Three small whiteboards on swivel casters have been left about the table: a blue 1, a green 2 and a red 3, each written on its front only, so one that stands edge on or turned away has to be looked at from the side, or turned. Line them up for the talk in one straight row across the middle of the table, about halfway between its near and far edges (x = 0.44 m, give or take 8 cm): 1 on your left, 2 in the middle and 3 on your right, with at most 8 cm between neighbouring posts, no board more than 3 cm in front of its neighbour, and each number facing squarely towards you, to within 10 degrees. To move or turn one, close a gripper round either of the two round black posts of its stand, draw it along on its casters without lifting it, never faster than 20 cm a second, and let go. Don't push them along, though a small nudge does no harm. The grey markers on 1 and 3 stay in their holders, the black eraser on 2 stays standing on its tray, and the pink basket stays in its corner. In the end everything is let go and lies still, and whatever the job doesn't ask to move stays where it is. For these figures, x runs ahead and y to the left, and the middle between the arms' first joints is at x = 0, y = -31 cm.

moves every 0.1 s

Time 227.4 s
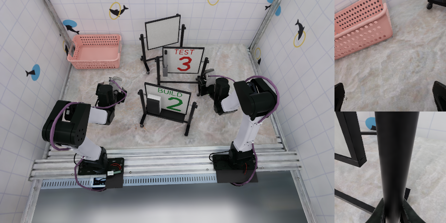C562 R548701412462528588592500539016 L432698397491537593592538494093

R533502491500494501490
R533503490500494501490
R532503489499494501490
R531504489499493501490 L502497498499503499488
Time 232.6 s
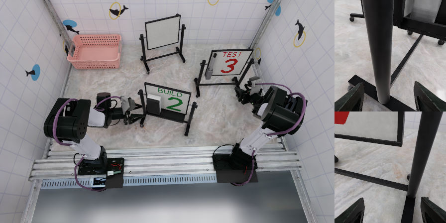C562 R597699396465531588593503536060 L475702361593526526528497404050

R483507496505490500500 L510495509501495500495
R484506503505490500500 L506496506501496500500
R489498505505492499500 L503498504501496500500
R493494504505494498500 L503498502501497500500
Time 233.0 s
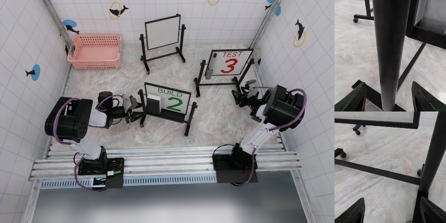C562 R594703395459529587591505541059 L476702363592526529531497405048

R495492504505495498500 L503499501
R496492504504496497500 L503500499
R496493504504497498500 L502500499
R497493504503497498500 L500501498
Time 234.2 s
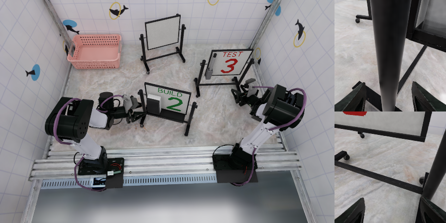C562 R593701396457527586589501545059 L477702363591526531533497406037

L500499500501501500460
L500499500501501500473
L500499499500500500485
L500500499499500500485
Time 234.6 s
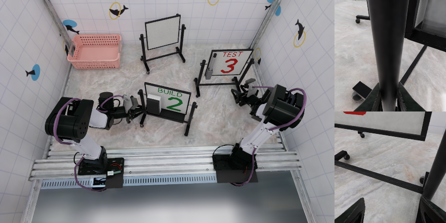C562 R593701396457527586589502545059 L477702363591526531533498405016

L500500499500500500485
L500504502
L500509504
L499509510499498500490
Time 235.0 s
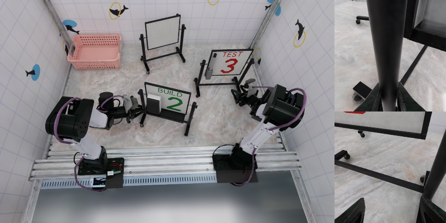C562 R593702396456527586589502545059 L477701364592526531532499405016

L498508516499497500490
L496509525498494501490
L494509532498492501490
L493509536498491501490
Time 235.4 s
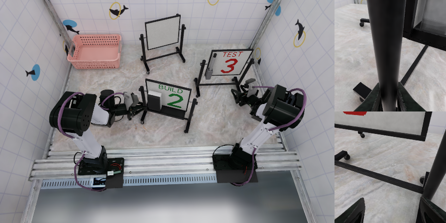C562 R593701396457527586589502545059 L477701369592524532533499406016

L490509540498488502490
L488509542497487502490
L487509544497486502490
L487509546497485502490
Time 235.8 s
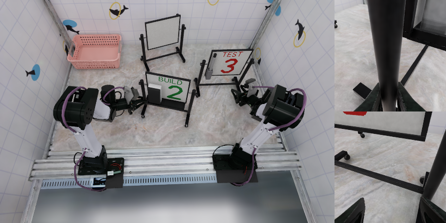C562 R593701396457527586589502545059 L477701378590523537538499408016

L488509546497485502490
L489509546497485502490
L490509546497484502490
L491509546497484502490
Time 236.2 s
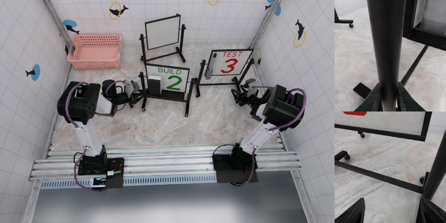C562 R593701396457527586589502545059 L476701389587523544546499411016

L492509546497484502490
L493506541497486502490
L493504536497487502490
L494503528497490502490
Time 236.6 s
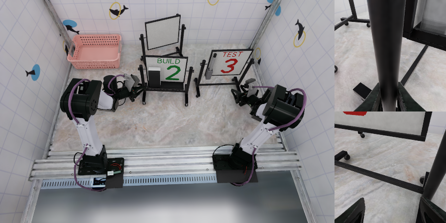C562 R593701396457527586589502545059 L474701399582524552554499416016

L496503522498492502490
L497504516498494501490
L497505512498495501490
L498506511499496501490
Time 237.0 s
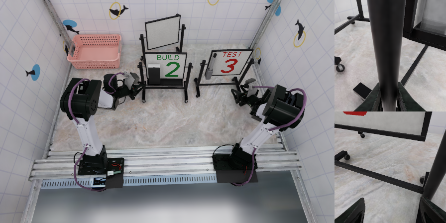C562 R593701396457527586589502545059 L473701401580525555557498418016

L498505510499497501490
L499505510499497501490
L499504508
L498504505
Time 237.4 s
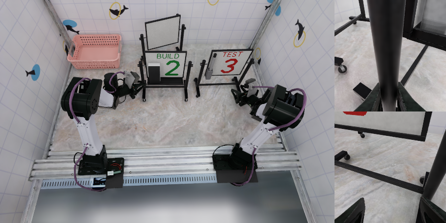C562 R593701396457527586589502545059 L473701403579525556558497419016

L498504503
L498504501
L499504501
L499503500
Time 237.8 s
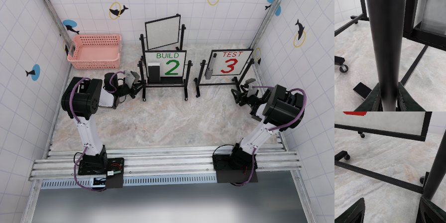C562 R593701396457527586589502545059 L473701403578526556559497419016

L499503500
L499503499
L499503499
L499503499
L499503499
L499503499
L499503499
L499503499
L499503499
L499503499
L500503499
L500503499
L500502499
L500502499
L500502499
L500502499
L500502499499500500525
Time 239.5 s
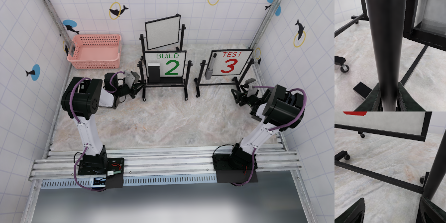C562 R593701396457527586589502545059 L473702404578526557559498419018

L500501499499500500525
L500500499500500500520
L502489500504502499500
L503485501506502498500
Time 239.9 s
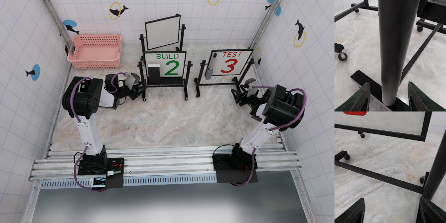C562 R593701396457527586589502545059 L472706403576531557561494421039

L503485501506502498500
L497481498506501499527
L490477495506499499526
L473479494504489503509
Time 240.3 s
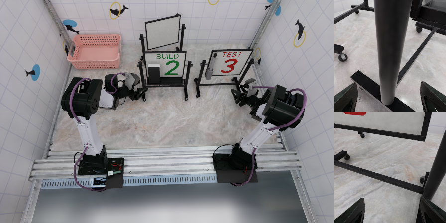C562 R593701396457527586589502545059 L471704402576530558562495422065

L456482495502479507500
L449493506500473509492
L449504516498471510494
L465515533497481505500
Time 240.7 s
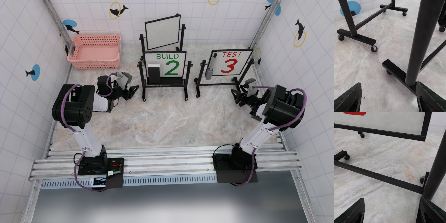C562 R593701396457527586589502545059 L459701403560534573577502436057

L478520542497490501500
L499513561500497497500
L514502574502500495500
L521490574504502494500
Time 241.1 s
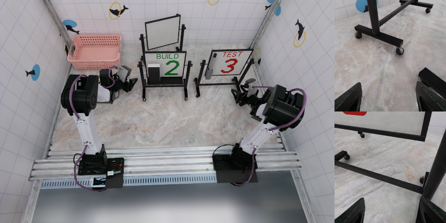C562 R593701396457527586589502545059 L456707419556535575580501440057

L522488567504504493500
L518495545500505494500
L514501529497505495500
L510505512496504496500
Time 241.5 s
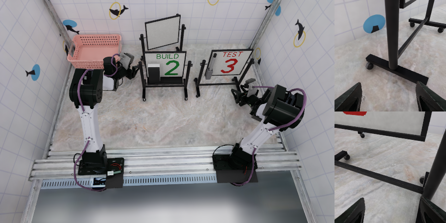C562 R593701396457527586589502545059 L460701439559526576579502438057

L508505504496503497500
L507506500496503497500
L506506500497503498500
L506505500497502498500
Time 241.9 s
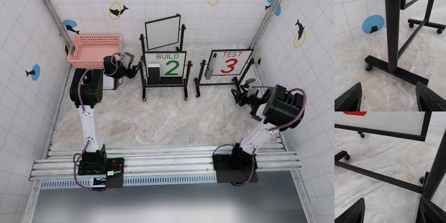C562 R593701396457527586589502545059 L460702439560527576578501438057

L506505501497502498500
L505504501498502498500
L504502501
L503500500
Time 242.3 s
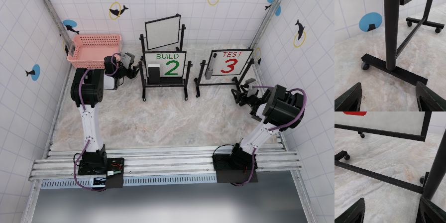C562 R593701396457527586589502545059 L461703439561527574577498436057

L502499500
hold
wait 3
L503500503
L507501507
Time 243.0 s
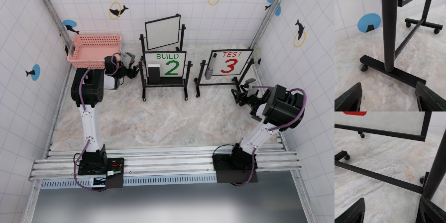C562 R593701396457527586589502545059 L462703440562527574577498436057

L514501514
L519502518
L520502522
L518502524498497501500
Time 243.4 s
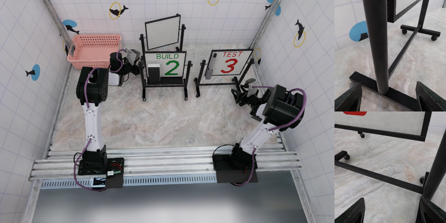C562 R593701396457527586589502545059 L470701445565525572574499433057

L512503521497496501490
L506504518497495501490
L499506510497495502495
L495507506497495502500
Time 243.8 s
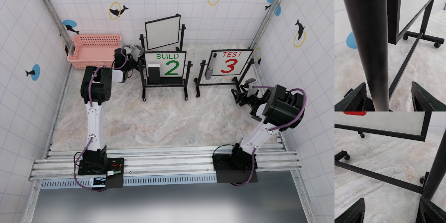C562 R593701396457527586589502545059 L474700450565525571574498433047

L494508504497495502500
L495506504498496501500
L495504504499496501500
L496503503500496501500
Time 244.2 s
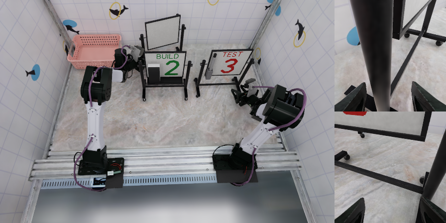C562 R593701396457527586589502545059 L473701450564527572575498434047

L496503503500497501500
L497503502
L499502501
hold
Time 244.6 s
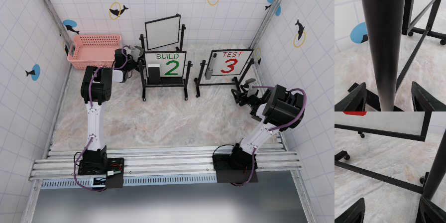C562 R593701396457527586589502545059 L472702451562527573577498436047

hold
hold
hold
L500499499500500500460
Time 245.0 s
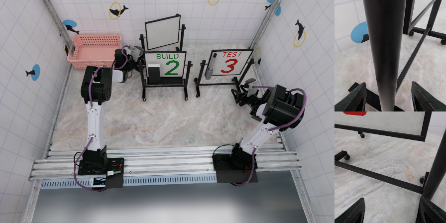C562 R593701396457527586589502545059 L472702451562527574577498436037

L500499499500500500460
L500499500500500500474
L500499499500500500485
L500499500500500500485
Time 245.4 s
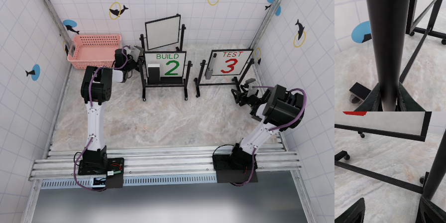C562 R593701396457527586589502545059 L472702451562527574577498436016

L500499499500500500485
L497501498
L495503497
L488501493
L480498490500499500490
L471498483500498500490
L461499478499497500490
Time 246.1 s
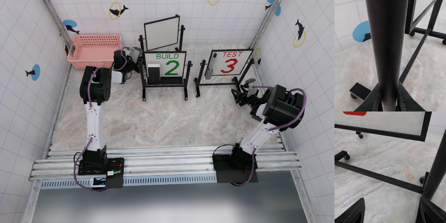C562 R593701396457527586589502545059 L470702449561527575578499437016

L454499474499496500490
L452499471499495500490
L457499466499493500490
L463499461499492500490
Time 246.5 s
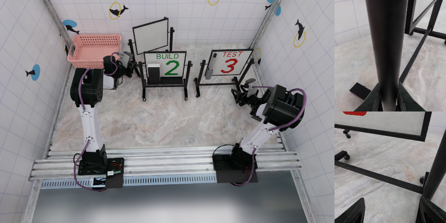C562 R593701396457527586589502545059 L458702442556527578581499442016

L471499456499489500490
L476499453499487500490
L478498451499483500490
L479498452499480500490
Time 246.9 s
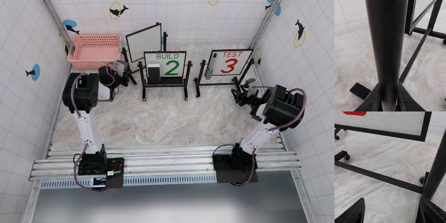C562 R593701396457527586589502545059 L451702425546527585588499452016

L479498453499476500490
L479498454500474500490
L477498455500471500490
L474498456500470500490
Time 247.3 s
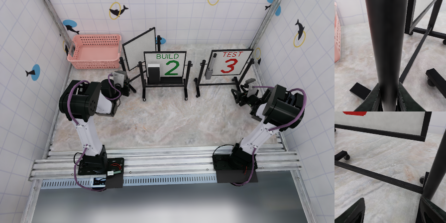C562 R593701396457527586589502545059 L449702410528527592596499471016

L473498459500468500490
L472499460500468501490
L475499462500469501490
L477499463500470501490
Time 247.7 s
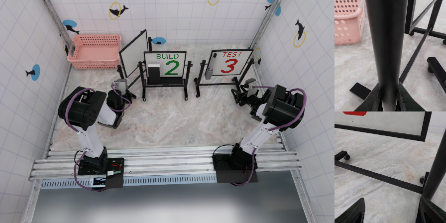C562 R593701396457527586589502545059 L447702400508527596600499492016

L481499464500472501490
L485499464500473501490
L488499465499473501490
L491499465499474502490
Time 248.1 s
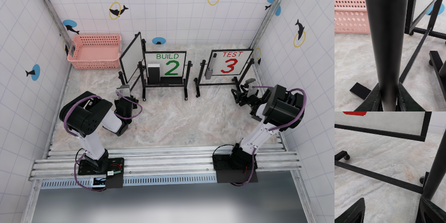C562 R593701396457527586589502545059 L449702390489527596599499512016

L492500467499475502490
L494500470500475502490
L495502477500477502490
L495503480500479503490
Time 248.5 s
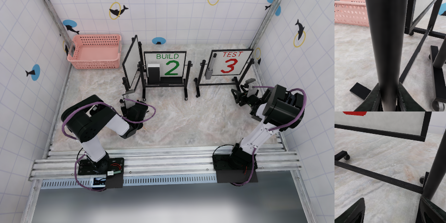C562 R593701396457527586589502545059 L454702382471527592595499531016

L494505484499481503490
L494507486499483503490
L494507488499485503490
L494508488499487503490
